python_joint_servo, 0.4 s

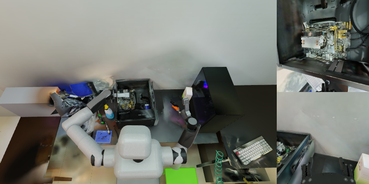R joints -3 10 35 -126 -1 47 50, 466 -324 297, 94 25 -23, 26 -97 -1, 70. L joints -83 48 88 -95 1 50 -61, 543 217 189, 42 3 -91, -91 -6 -42, 0. Camera -120 5 1346, 53 -1 -85, -2 -100 0
right.servo_j([-0.055, 0.171, 0.609, -2.199, -0.010, 0.815, 0.874])
right.gripper.move(0.070)
left.servo_j([-1.451, 0.842, 1.534, -1.654, 0.017, 0.866, -1.068])
left.gripper.move(0.000)

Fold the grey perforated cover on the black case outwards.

left.servo_j([-1.454, 0.827, 1.535, -1.651, 0.018, 0.879, -1.070])
